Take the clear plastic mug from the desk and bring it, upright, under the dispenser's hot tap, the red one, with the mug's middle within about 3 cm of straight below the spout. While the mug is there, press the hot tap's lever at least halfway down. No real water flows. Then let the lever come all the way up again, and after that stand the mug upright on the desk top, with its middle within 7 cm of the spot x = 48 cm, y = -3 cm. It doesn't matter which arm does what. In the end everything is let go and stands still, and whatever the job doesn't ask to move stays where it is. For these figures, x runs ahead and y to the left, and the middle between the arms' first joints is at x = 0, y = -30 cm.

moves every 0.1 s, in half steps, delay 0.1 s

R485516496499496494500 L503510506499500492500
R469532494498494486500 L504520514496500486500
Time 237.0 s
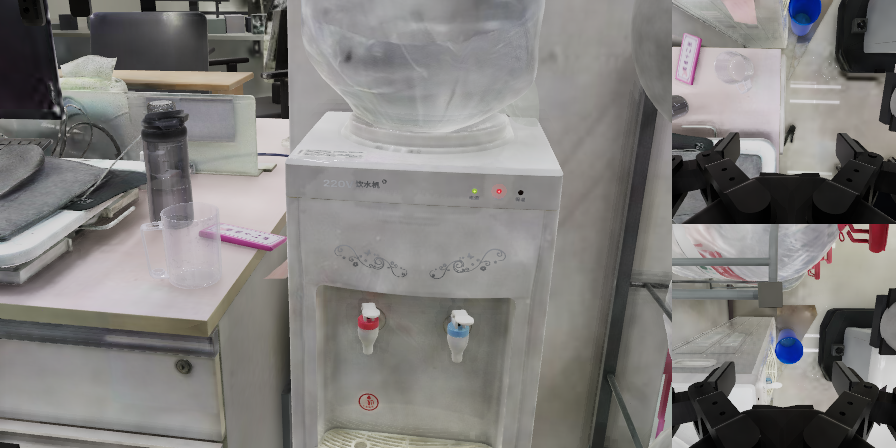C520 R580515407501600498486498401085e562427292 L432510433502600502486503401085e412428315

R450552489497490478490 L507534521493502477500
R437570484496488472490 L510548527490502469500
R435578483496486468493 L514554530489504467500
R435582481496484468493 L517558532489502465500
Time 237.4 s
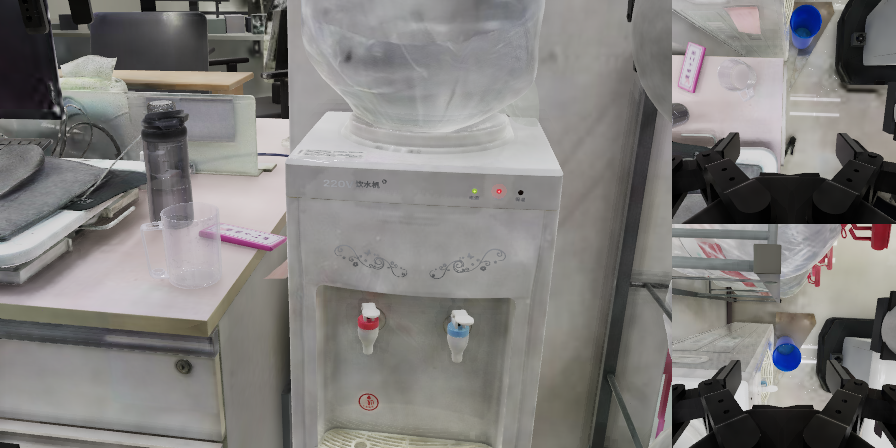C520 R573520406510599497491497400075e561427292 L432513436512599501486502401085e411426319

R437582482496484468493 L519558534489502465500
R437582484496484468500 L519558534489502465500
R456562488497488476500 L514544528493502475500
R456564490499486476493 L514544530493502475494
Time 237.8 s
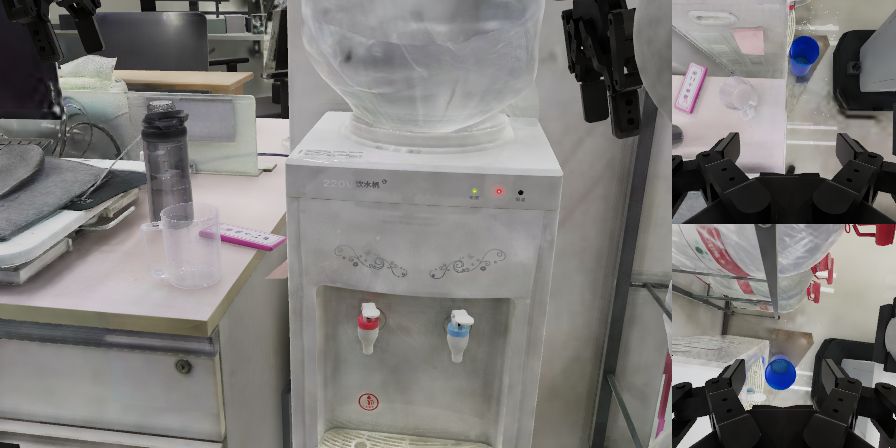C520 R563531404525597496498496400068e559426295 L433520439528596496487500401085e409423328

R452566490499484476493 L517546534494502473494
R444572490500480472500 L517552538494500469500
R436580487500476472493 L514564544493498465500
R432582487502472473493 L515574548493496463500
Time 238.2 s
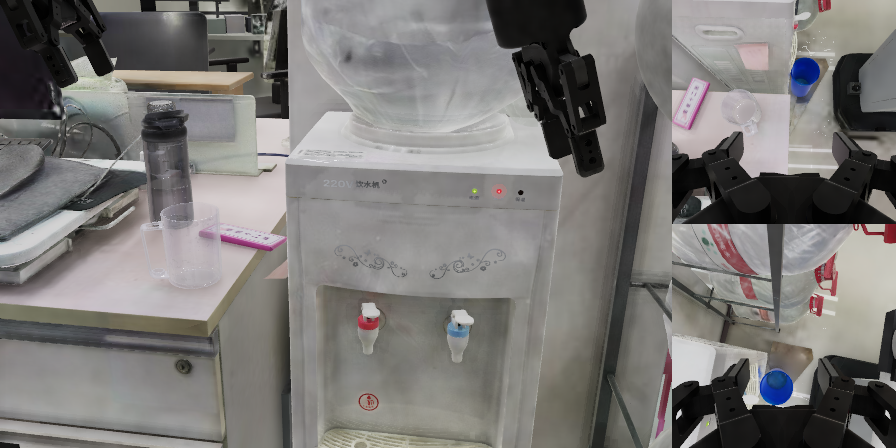C520 R555538403537593499507496400060e557424300 L435526442541591494487499401079e409421337

R440576488501474478495 L512572547493496467500
R442572490503470479493 L511582549494492469495
R442572492503468479493 L513588551496490468495
R451562495504472483493 L510580547496490472500
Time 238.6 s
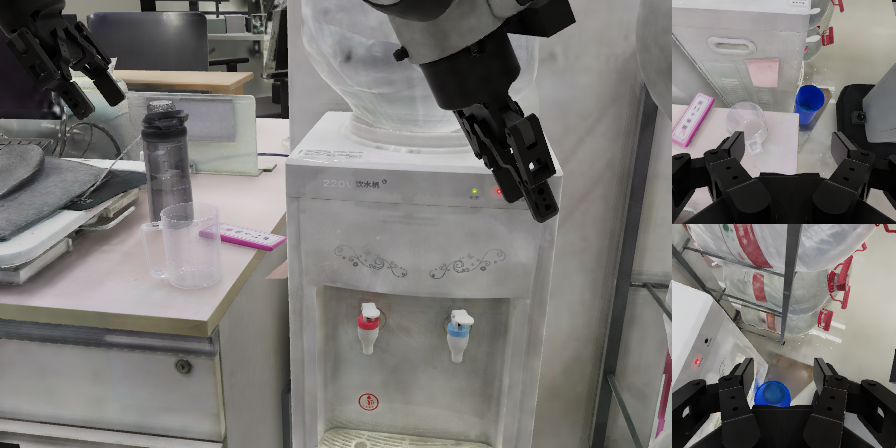C520 R546548402548588507521496402050e554422308 L437535447558581493491498400076e410420352

R453560496504470485494 L509588547499486476500
R454556500504470487494 L509592547499482476500
R458550502503470490500 L510588543499482478500
R454550502503468492494 L507596539502476482493
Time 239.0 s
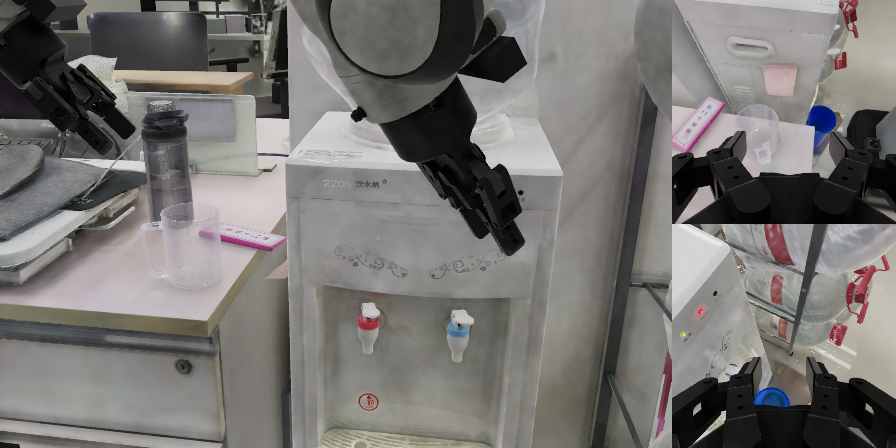C520 R539555401553582519537497407041e552421316 L438547453569572499500498400074e413421367

R452550505503466492494 L507600537502472484493
R458544504503470494500 L505588534502474488495
R454546502503466495495 L502586528503474492500
R452548503505460495495 L500582528505472495500
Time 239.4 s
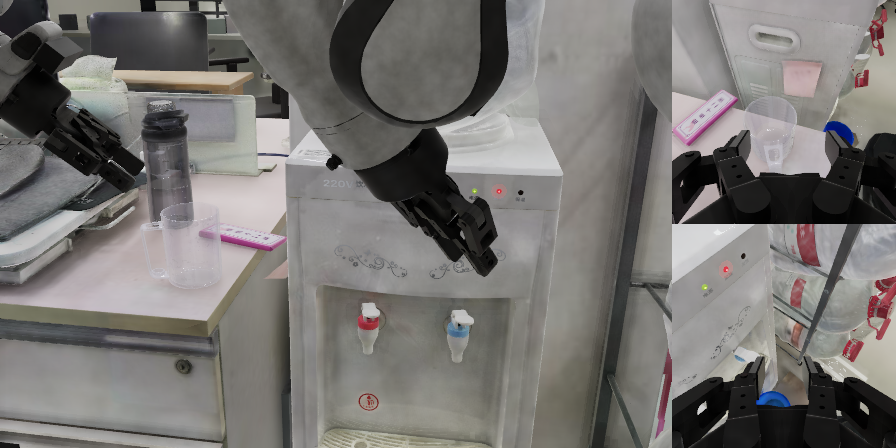C520 R534561401554578531553498415034e551421324 L440559457575565509514498401067e417425380

R450548505505456495492 L499560522504480497500
R450550501506454497495 L500542512502490500500
R452548503506452497492 L497522508
R456544504506452497495 L497510510
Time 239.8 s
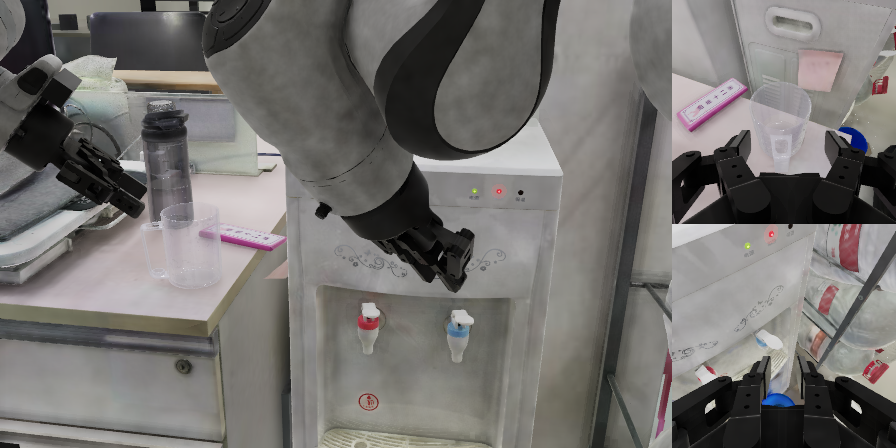C520 R527566403547575548572499431024e552421335 L440566459575564517523499403066e420428387

R458538506506452497492 L497506510
R460536505508452497495 L497508508
R464532505508452497493 L499508504
R468532504510450499500 L498510502
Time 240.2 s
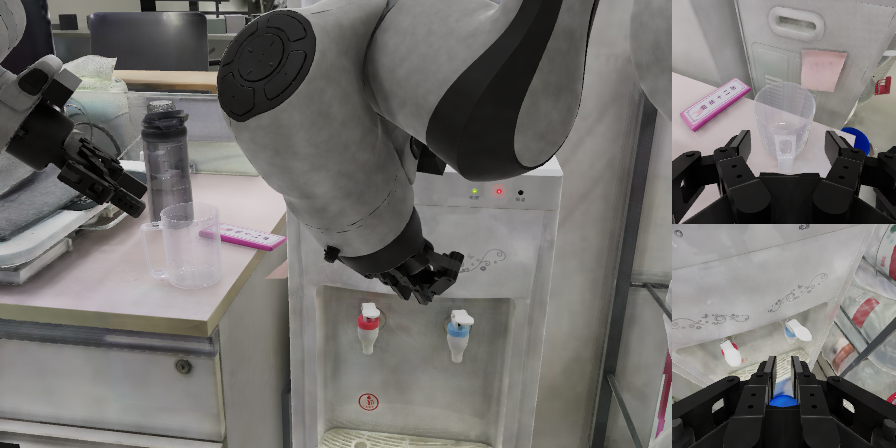C520 R521571404533572561588501452015e554423346 L440567460575564518523499403066e420428388

R474530502510450499492 L498508500
R480528499508452497500 L500504500
R487522496506466497500
R489520495506468497500
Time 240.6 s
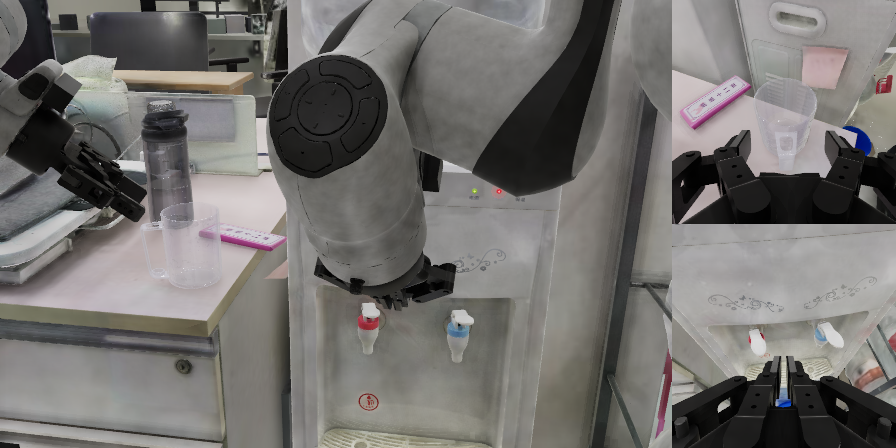C520 R517574406517569571597502476007e555424353 L440568460575564518523500403066e420429389

R488518498508468499500
R488518498508466499500
R490520497508468499493
R490520497508468499493
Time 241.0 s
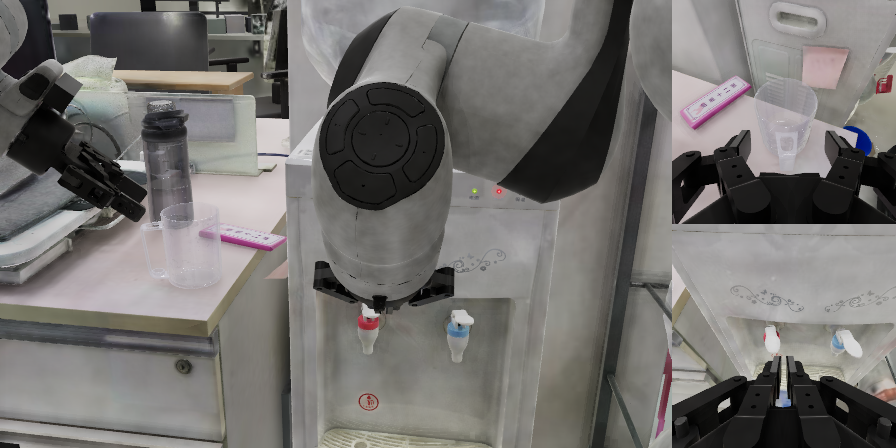C520 R515575407505566575600501492006e556425356 L440568460575564518523500403066e420429389

R493516495506476499500e497510523
R497514492502486500500e494508515
R499510490502494500500
R497506490
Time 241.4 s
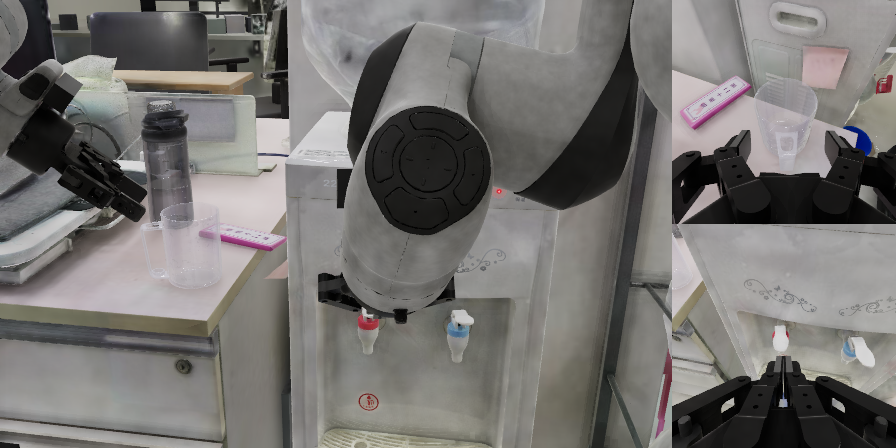C520 R514577408497565576600500503002e557426359 L440568460575564518523500403066e420429389

R499504492
R501504494
R503504494
R503504495
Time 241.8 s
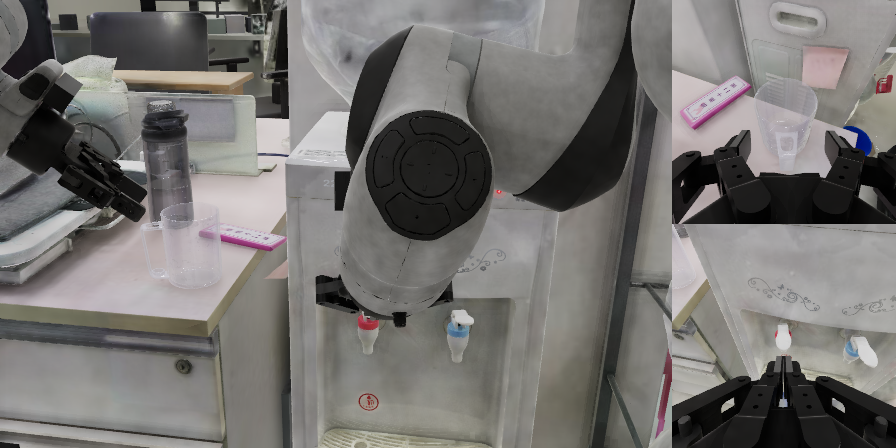C520 R513577407497564577600500504002e556427359 L440568460575564518523500403066e420429389

R502504498
hold
hold
hold
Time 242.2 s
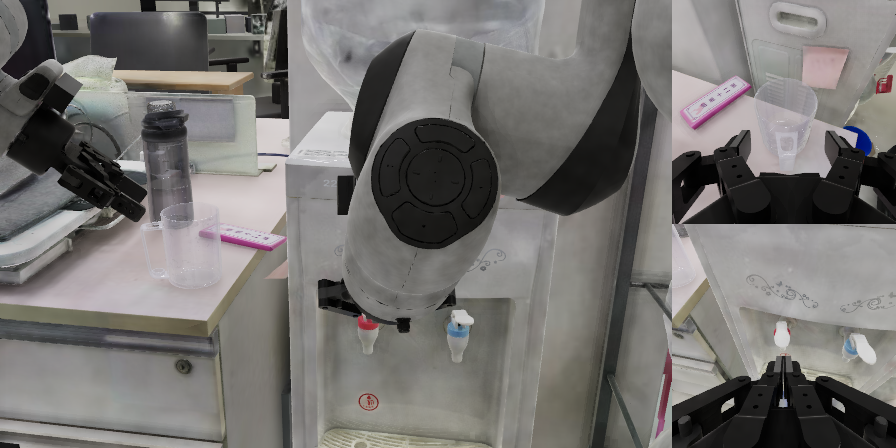C520 R514578406496564577600500504002e556427360 L440568460575564518523500403066e420429389

hold
hold
L500518500500496500492
L500540500500494500492
L506568499500494500490
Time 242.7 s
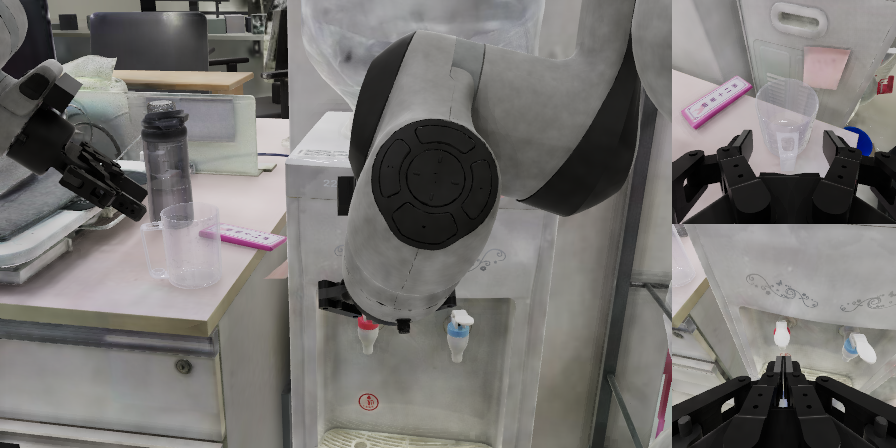C520 R514578406496564577600500504002e556427360 L440568461575564519525500403061e421429390

L510588497500496502495
L508584497
L506574501
L503564510
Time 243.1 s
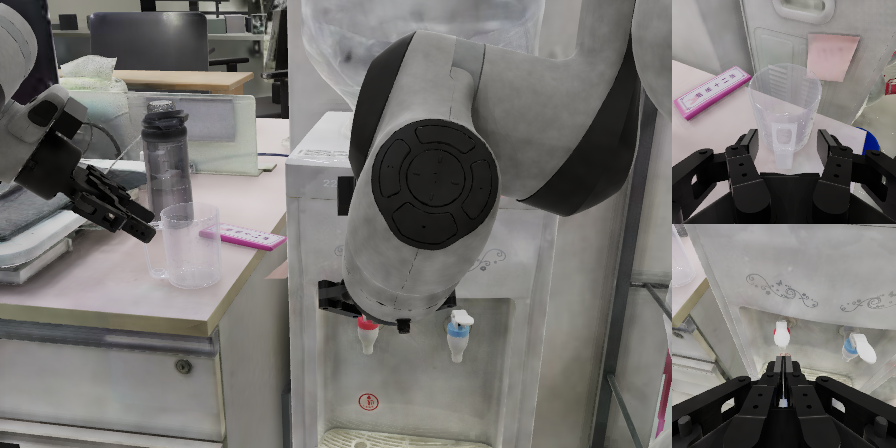C520 R514578406496564577600500504002e556427360 L442576459574564522528500404053e423432395

L502544514500502500475
L500532512500502500475
L497522510500502500479
L497516508500502498489
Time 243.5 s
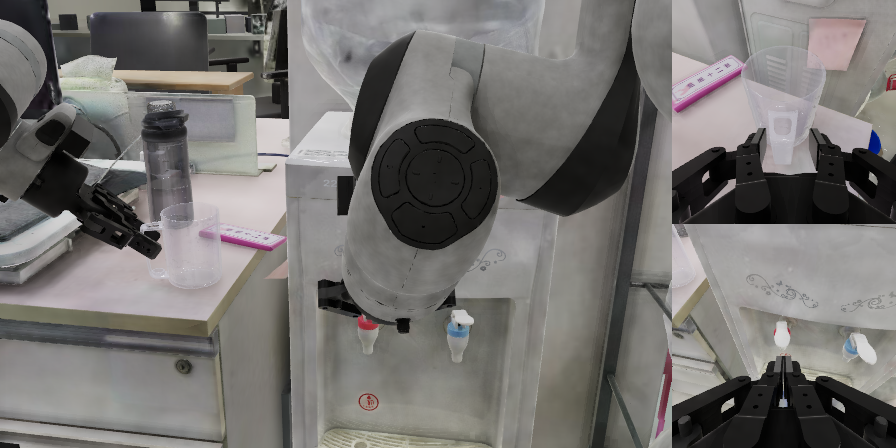C520 R514578406496564577600501504002e556427360 L442581460573565521528500404034e424435399

L497514508
L499514506
L501512504
L502510502
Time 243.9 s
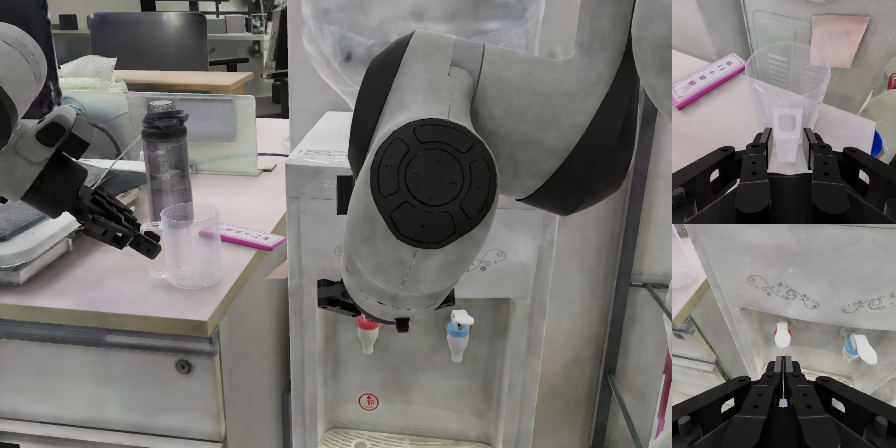C520 R513578407496564577600501504002e556427360 L442582460573565521528500404028e424436400

L502504502
hold
L502496502
L502494500
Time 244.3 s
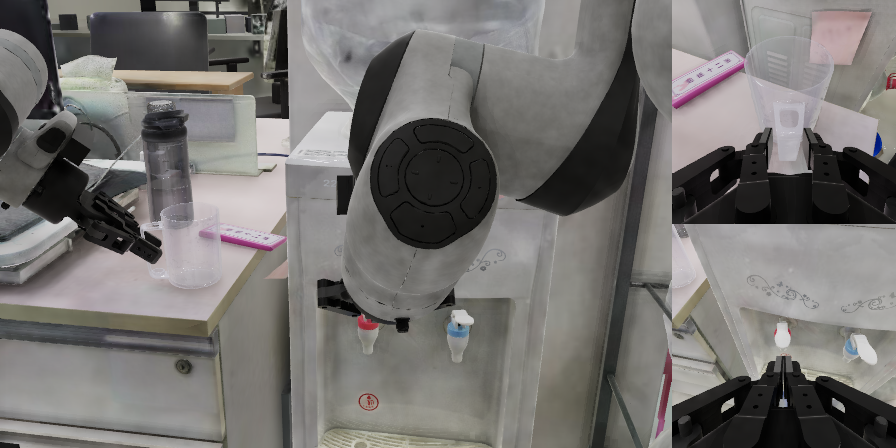C520 R513578407496564577600501504002e556427360 L442583461574564520527500404028e424438402

L500496498502500500472
L500496498502500500472
L500496498500500500476
L500496498500498500483
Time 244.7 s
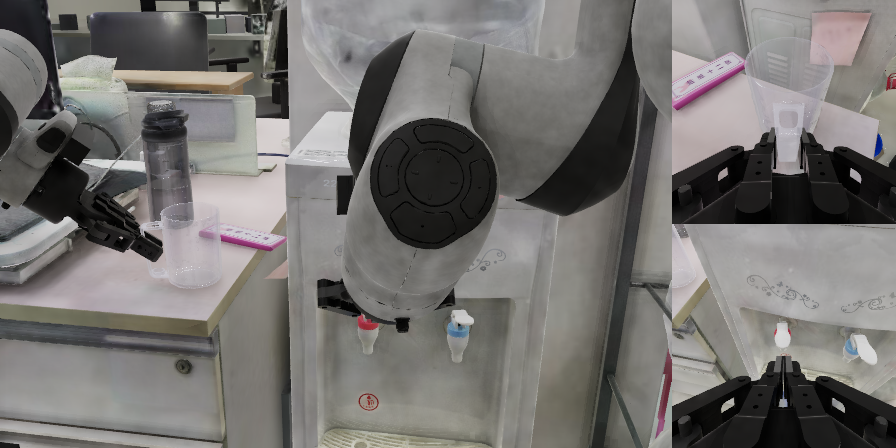C520 R513578407496564577600501504002e556427360 L442583461574564520526500404017e424438402

L500496498500498500483
L500496498500498500483
L500496498
L500496498
L501496496
L501496496
L501484496
L500470498
L500454498
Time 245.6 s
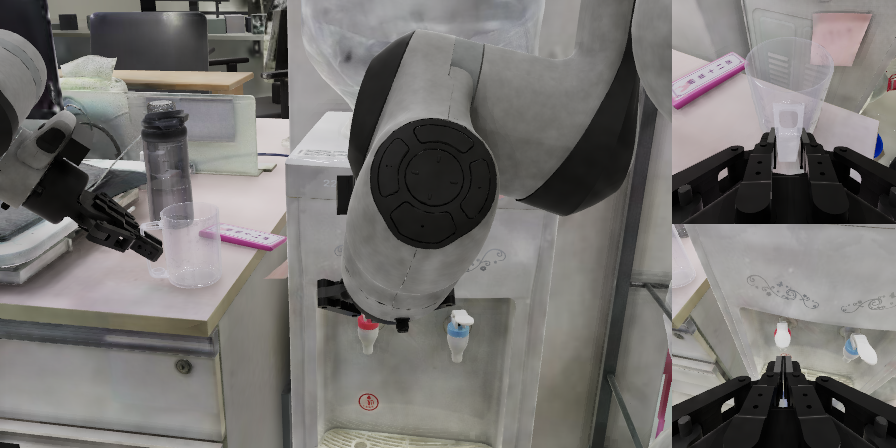C520 R513578407496564577600501504002e556427360 L442583461574564521527500404017e424437401

L500442498
L497452494
L495468493
L494484489495504505490
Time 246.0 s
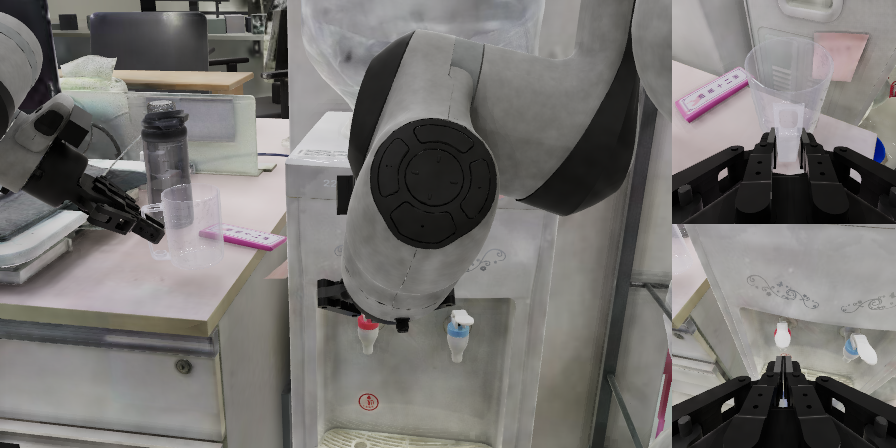C520 R513578407496564577600501504002e556427360 L443577462575562523528502404017e423434398

L494496489495504505490
L495500491495504507490
L493500491495504507490
L495498495495502505490
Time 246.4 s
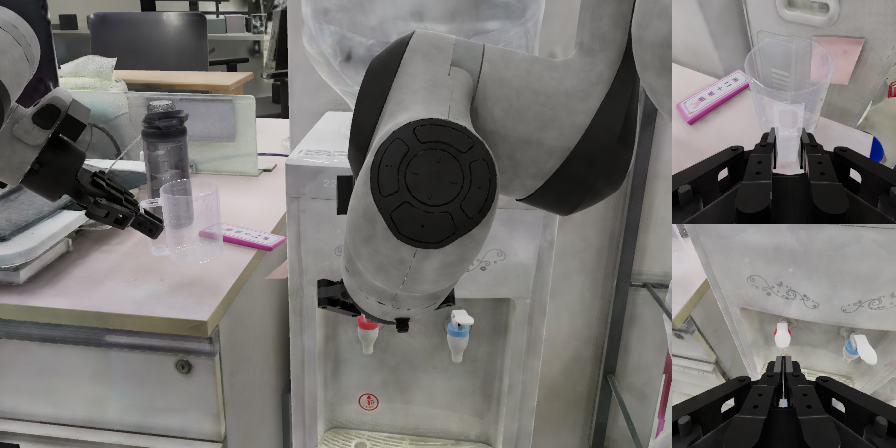C520 R513578407496564577600501504002e556427360 L443576461575562522528501404017e422433396

L497496496
L502498498
hold
hold
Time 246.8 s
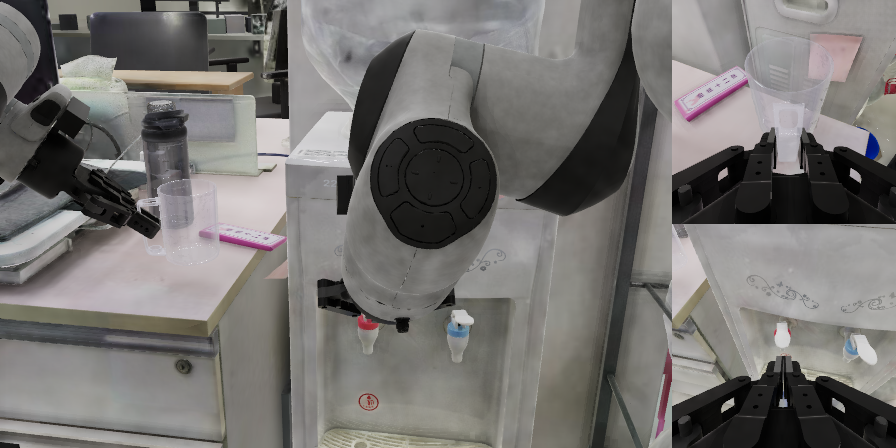C520 R513578407496564577600501504002e556427360 L442575461574564521527500404017e422432395

hold
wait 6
L505500481
L511500462
L519500435502502500490
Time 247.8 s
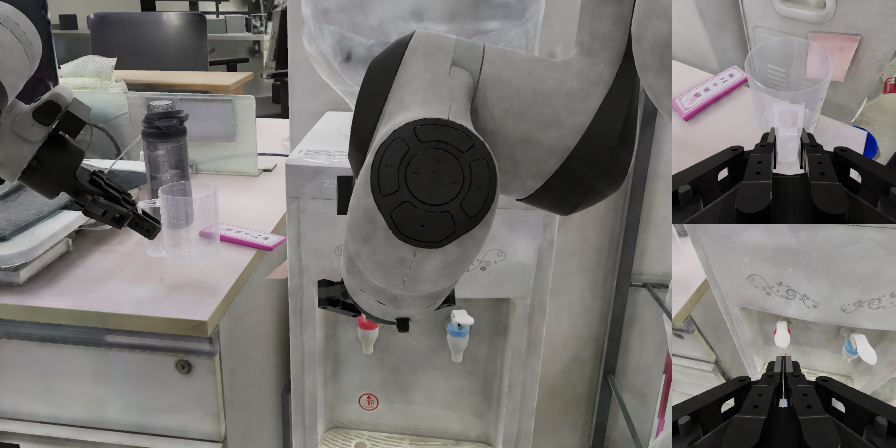C520 R513578407496564577600500504002e556427360 L442575460574564520527499404017e422432394

L527496418
L530492413506504499490
L532490411506502499490
L532488411506502499490
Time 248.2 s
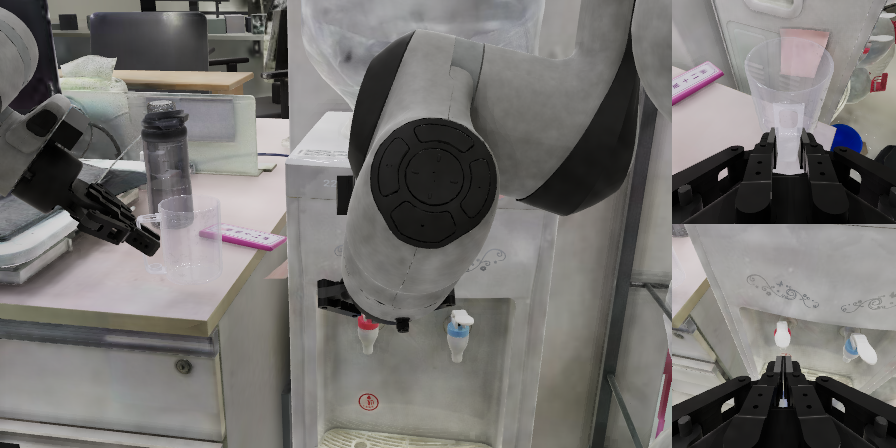C520 R513578407496564577600501504002e556427360 L445576448574564517525497403017e422430391

L532488411508500501490
L534492411508500501490
L538494410508500501490
L538496410508502499490
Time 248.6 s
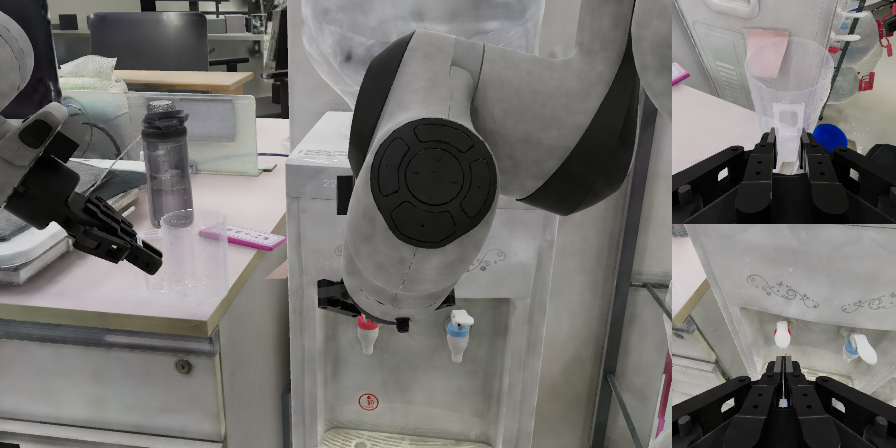C520 R513578407496564577600501504002e556427360 L449576434575564516523497403017e422427385

L543510419506500501490
L549524429506500501490
L554534436506498501490
L558552452506498501490
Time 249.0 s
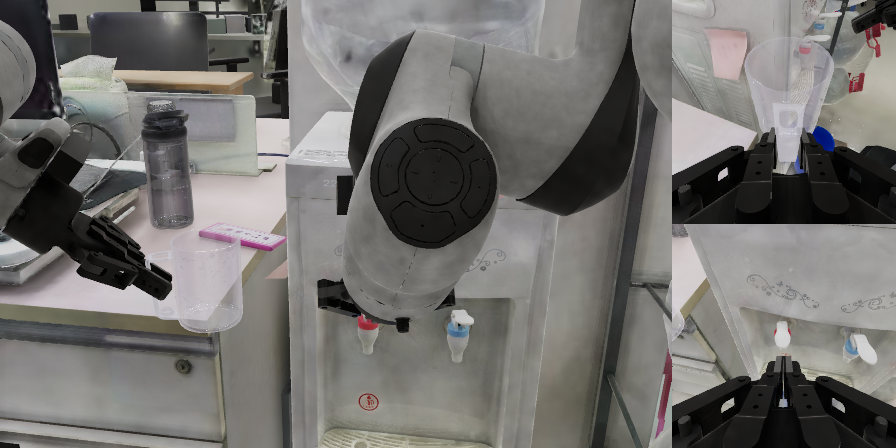C520 R513578407496564577600501504002e556427360 L456578421575564516523498403017e423425381

L560568464
L561580473
L564590479504498499490
L565596485
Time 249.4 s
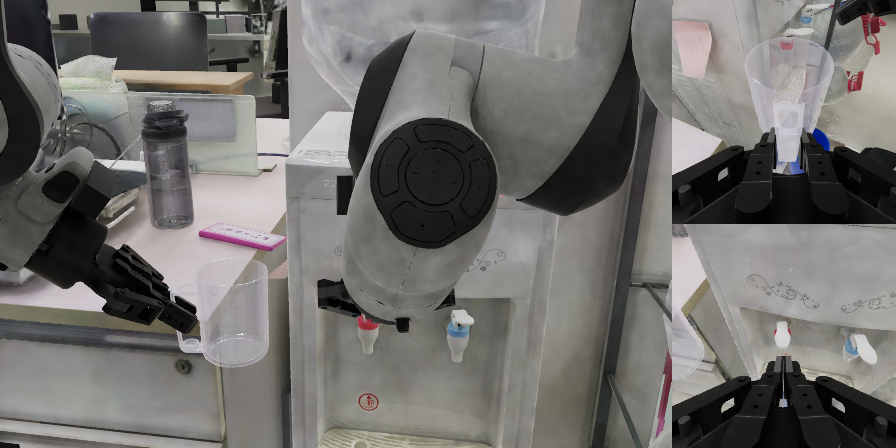C520 R513578407496564577600501504002e556427360 L464584413574564518524499403017e429428386

L567600489
L567602491504498499490
L569604490504496499490
L569604488
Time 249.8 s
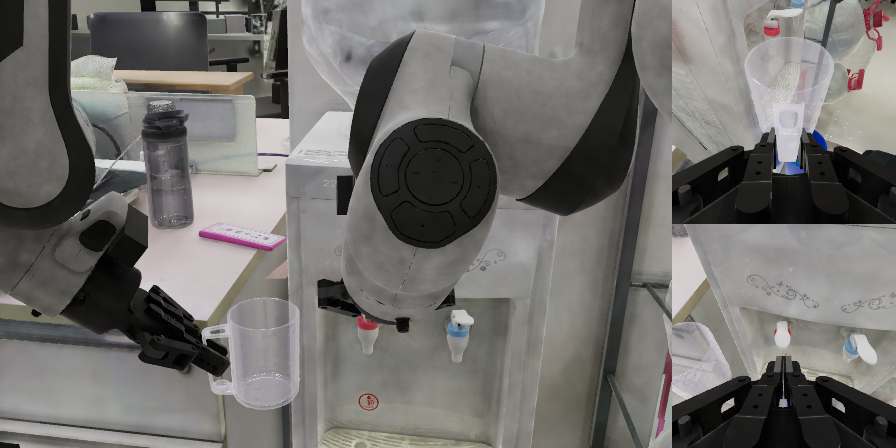C520 R513578407496564577600501504002e556427360 L472595409574565519525499403017e439437397

L571604490504496499490
L571604490504494499490
L570600492504494499490
L576590510504490499490
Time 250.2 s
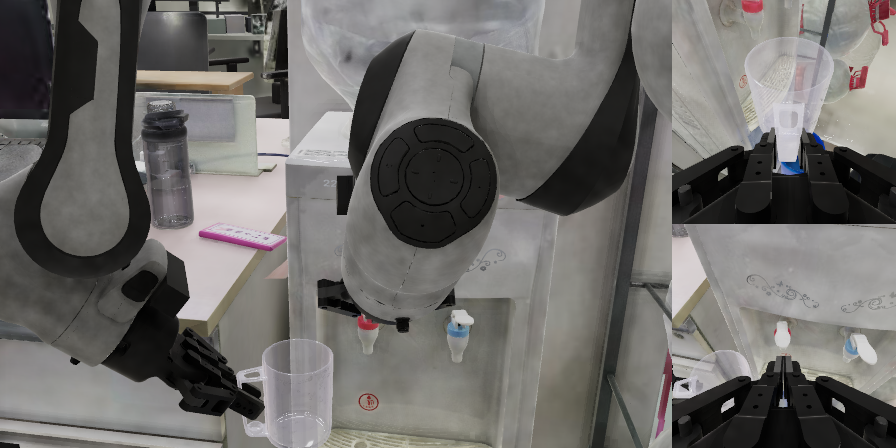C520 R513578407496564577600501504002e556427360 L481606406573565520527498404017e449448404

L578580526506486497490
L571564535506486497490
L562548542506486497490e540552513
L551536546506486499490e531538508
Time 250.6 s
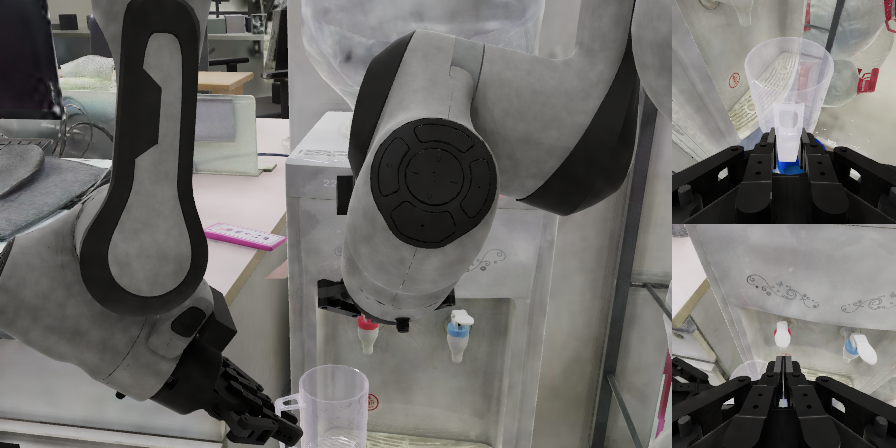C520 R513578407496564577600501504002e556427360 L491614408573565523532498405017e456456408

L542526545504486499490
L537522537502488500490
L528520526500490500490
L523522523500490502490
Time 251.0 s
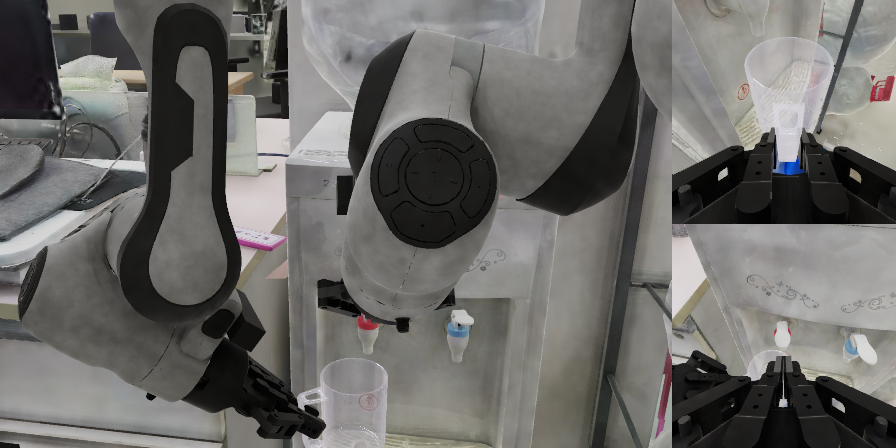C520 R513578407496564577600501504002e556427360 L496616414572563528536500407017e458458408

L521522519500490502490
L521522519498490502490
L523522519498492502490
L523522519498492502490
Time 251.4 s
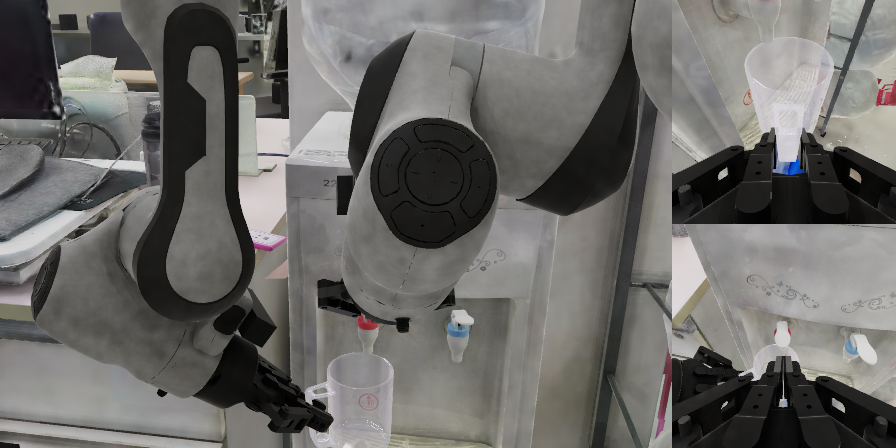C520 R513578407496564577600501504002e556427360 L498616416571563530538500408017e458458407

L523520519500492502490
L518520514500492500490
L516520510498494500490e502520514
L511522507498494502490
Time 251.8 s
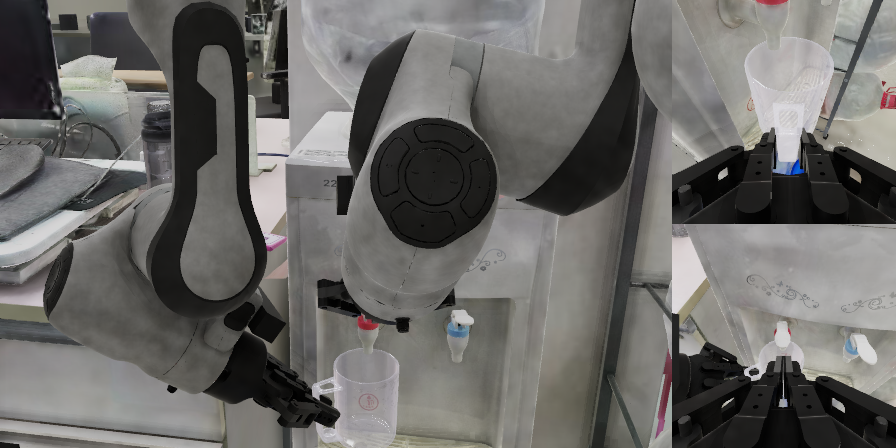C520 R513578407496564577600501504002e556427360 L500616418571563531540500408017e459458407

L509522505498494502490
L509520507500494502490
L507520507500494500490
L507518505
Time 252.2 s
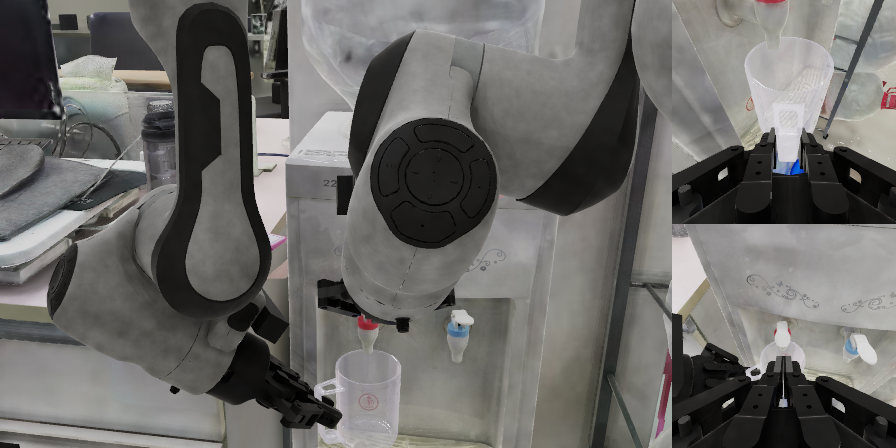C520 R513578407496564577600501504002e556427360 L501616418570564531540500409017e459459407

L503514506
L499508504
L497502505
L496498503
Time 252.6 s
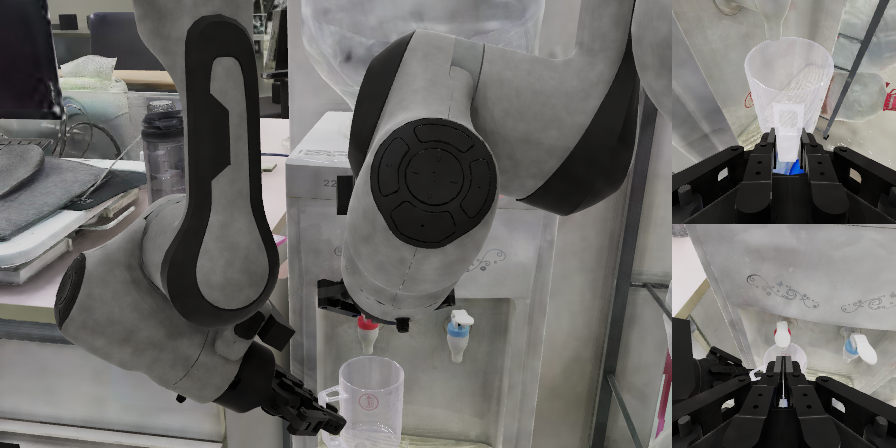C520 R513578407496564577600501504002e556427360 L501619418570564532542499409017e459461409

L498496502
L500494500
L502496498
L502496498
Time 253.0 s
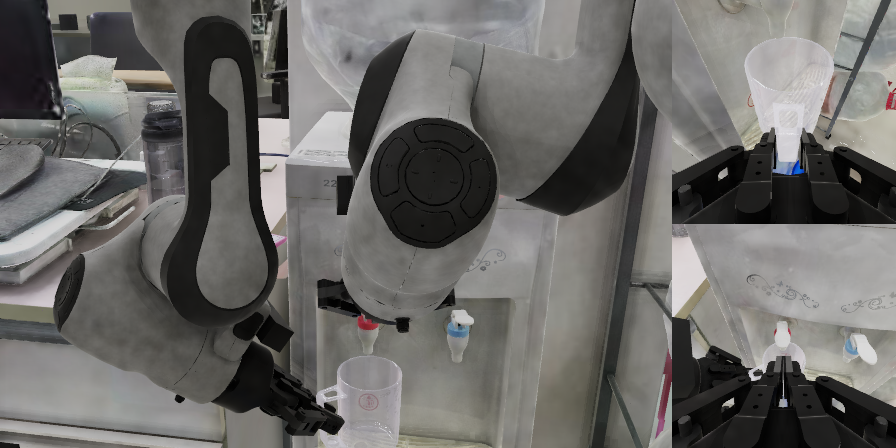C520 R513578407496564577600501504002e556427360 L501619419570564532542500409017e459461409

L502496498
L500496500
L500496500
L500496500
L500496500
L500496500
L500496500
L500496500
L500496500
L500496500
R497498519 L500496500
R493498539 L500496500
R490500562
R490506574
R494512557
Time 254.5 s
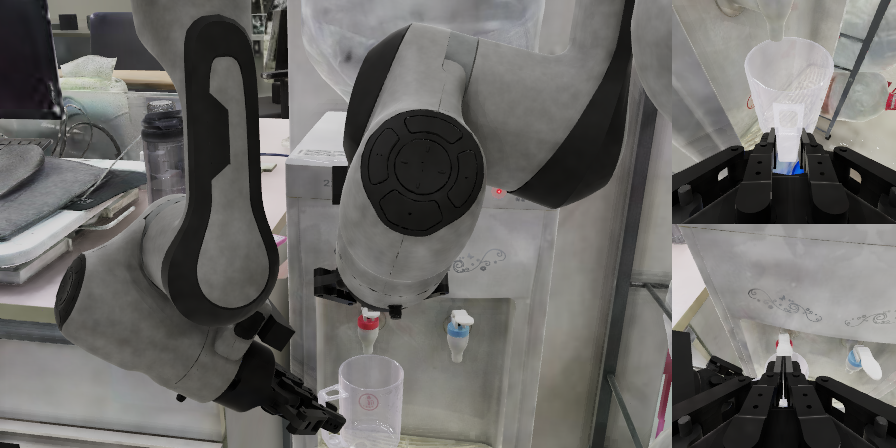C520 R512576412497563578600500504002e557427361 L501619419570564532542500409017e459461409

R495530539
R497546521494498501499
R495554509
R497558506
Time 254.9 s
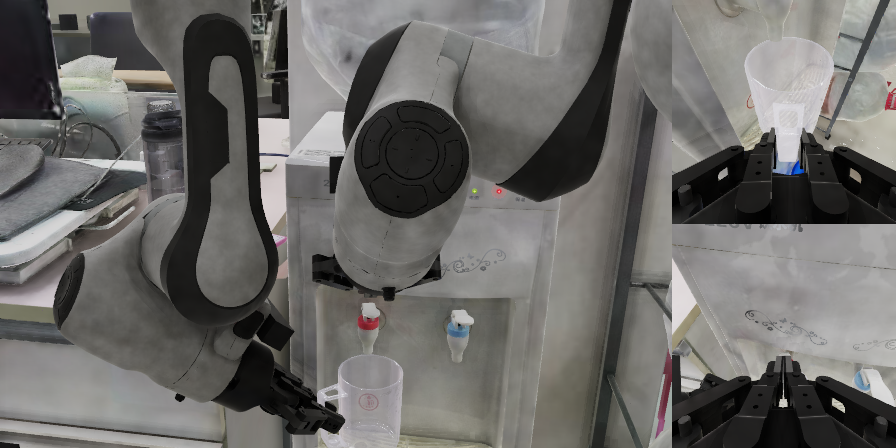C520 R512577418497563577600501504002e559429365 L501618419570564532542500409017e459461409

R497556505
R496552503
R494542503
R494538501
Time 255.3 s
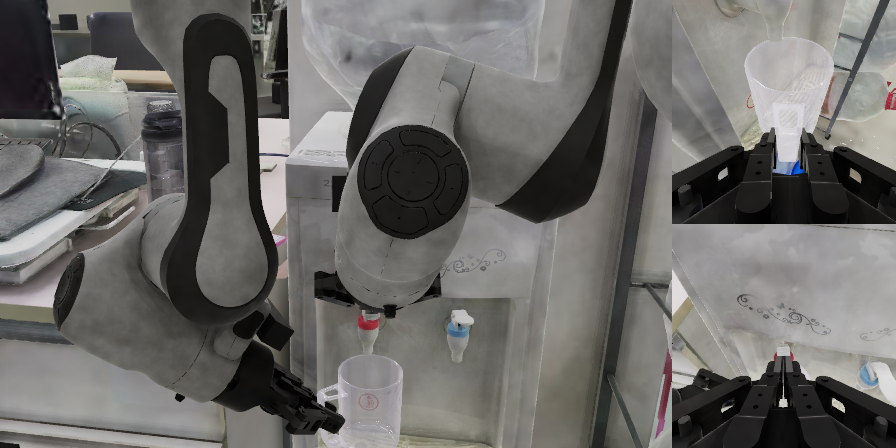C520 R512582419497564577600501504002e560433372 L501618419570564532542500409017e459461409

R494538503
R495538505
R495540505
R493542507
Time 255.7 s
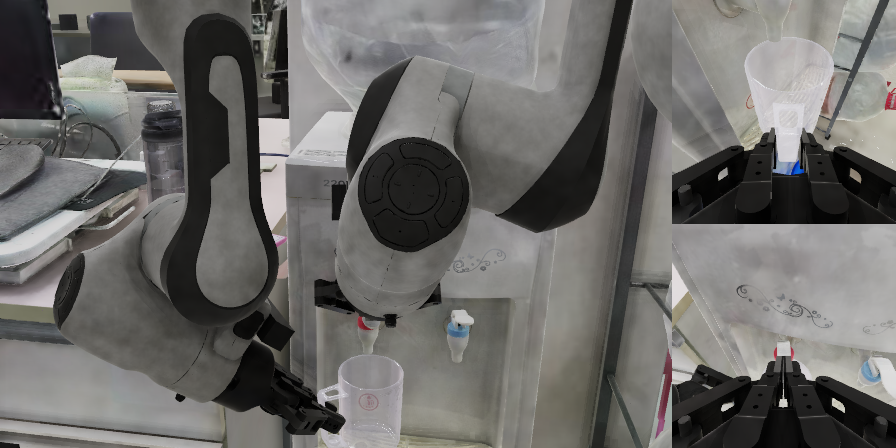C520 R512583418497564577600500504002e560435374 L501618419570564532542500409017e459461409

R493542509
R493538509e490534542
R493532511e489530536
R493526511
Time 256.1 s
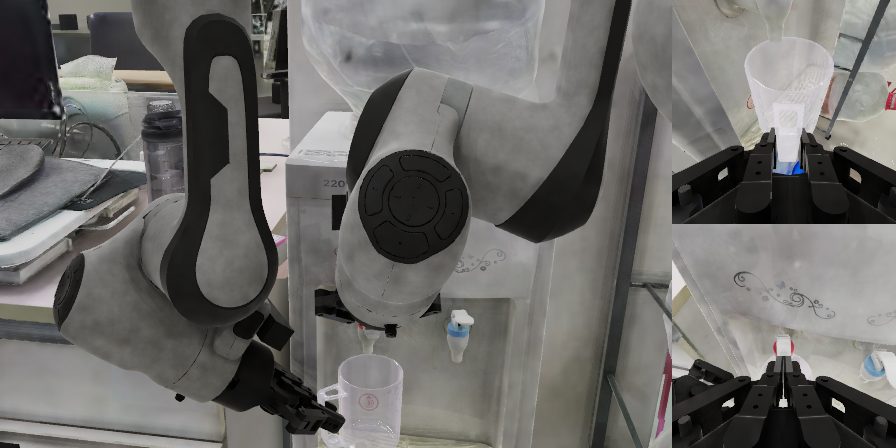C520 R512586418497565576600500504002e560436376 L501618419570564532542500409017e459461409

R493522511
R493522511
R493522511
R493522511
R493522511
R494502513
R494484513
R496462515
R496440517
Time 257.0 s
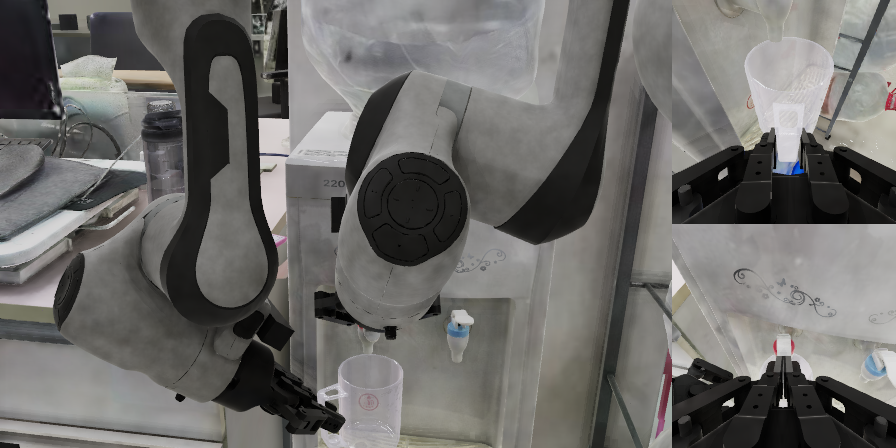C520 R512586418497565576600500504002e560436376 L501618419570564532542500409017e459461409

R497430494
R502428469
R507444432 L483500480500506500490
R516460409 L468500460500510500490
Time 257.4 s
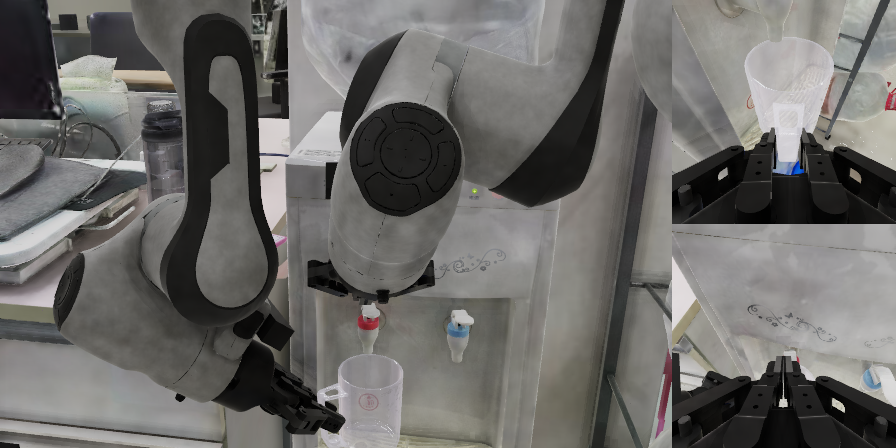C520 R510578418496565575600501504002e559430366 L501618419570564532542500409017e459461409

R522472428 L447496441500518500490
R522482455 L436490430500524500490
R519486479506502501499 L439488438502524500490
R515492490 L438466458502520500490
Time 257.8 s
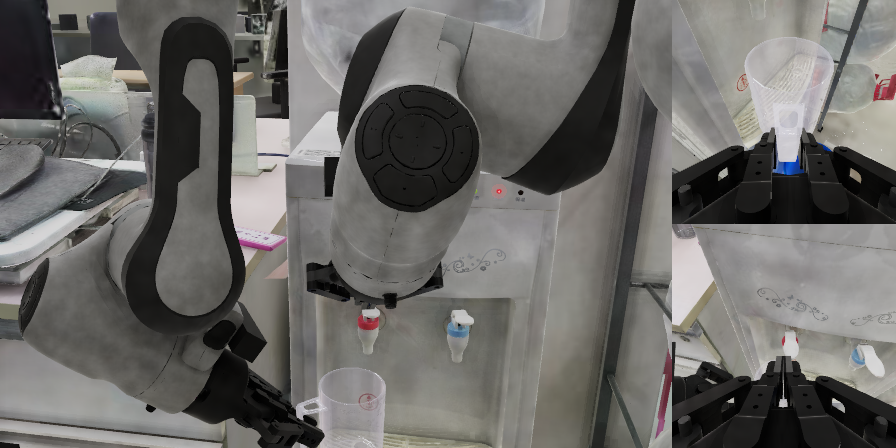C520 R511575409496565576600500506002e556425355 L494619411571564528537499407017e458461409

R509496493 L438446476502518500490
R507496491 L436432491504516497490
R505496493 L436418507504514497490
R505496495 L436410517504510497490e431412465
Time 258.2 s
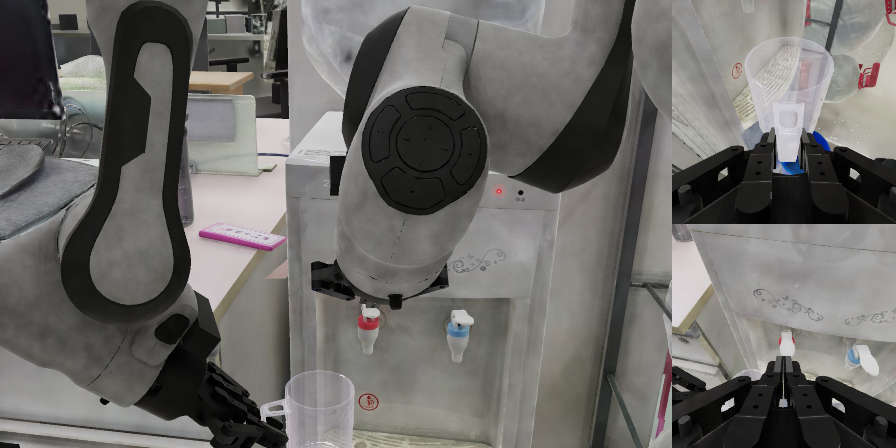C520 R512574408496565576600501505002e555425354 L485614407572565522530499405017e455456408

R504496497 L435406523502508498490e425408456
L450424517
L450426515
L446426516498506502490
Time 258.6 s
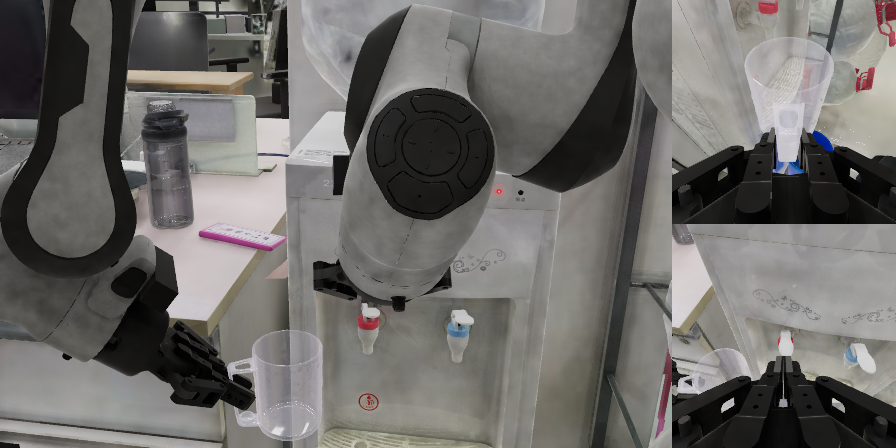C520 R512573407496564577600501505002e555424352 L477603410574563522528500404017e448446403

R500504502 L438422519498508502490
R500504502 L446434520500506502490
L442430522
R498504500 L438428523501506504490
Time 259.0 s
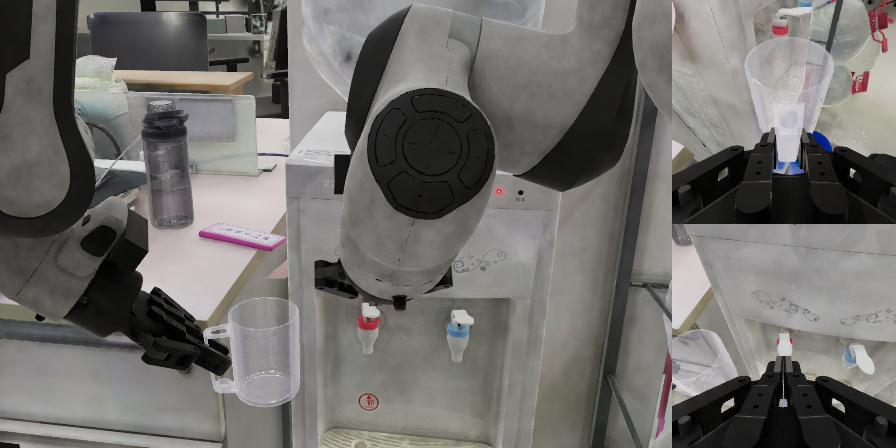C520 R513573408496564577600501504002e554424351 L470594413575563520526500403017e439437397

R498504500 L433424523501506504490
R498504500 L442434522501504504490
R498504500 L438436533
R498504500 L435440541
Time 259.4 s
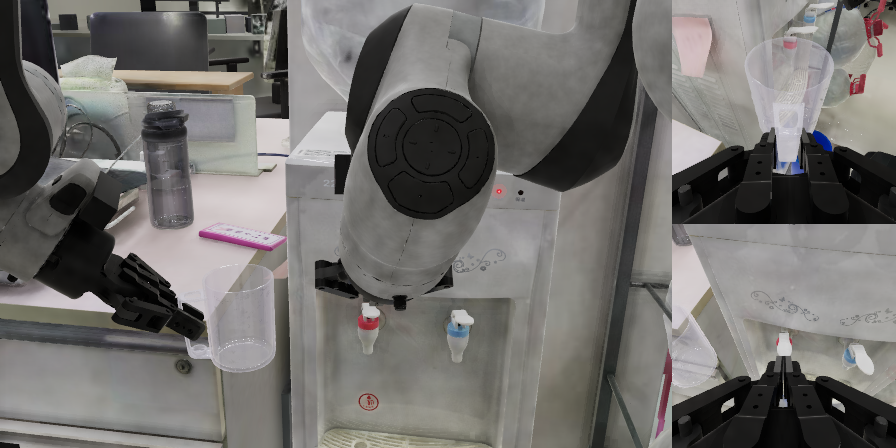C520 R513573408496564577600501504002e554424351 L464585416576563519525499403017e431430389

R498504500 L426440551
R498504500 L436454545503500506490
L437466559505496505490
L439478573503492508490
